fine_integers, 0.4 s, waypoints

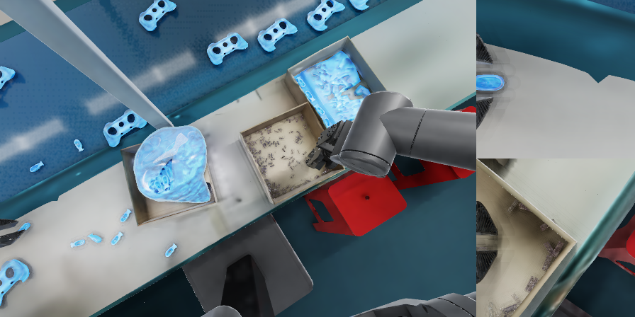R 162 -449 27, 1 0 -100, -57 82 0, 15. L 432 474 31, 6 -20 -98, -97 -25 0, 34. Camera 188 -196 701, 15 -7 -99, -49 -87 -1
16214,-44879,2742,-9345,29938,-13,1538,43174,47356,3108,23758,-18410,2531,3373

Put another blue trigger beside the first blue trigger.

16301,-44780,2095,-9491,29970,76,1454,43113,46901,2096,23659,-18520,2583,3444
